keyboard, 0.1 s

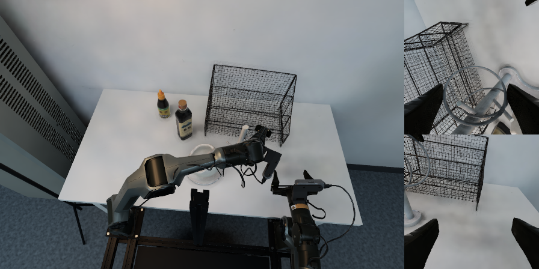R 334 790 306, 8 30 95, 99 -13 -4, 100. L 208 738 399, 28 80 53, -44 60 -67, 87. Camera 939, 1 86 51, 100 -2 0

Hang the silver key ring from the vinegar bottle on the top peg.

L> a1 f6 x6
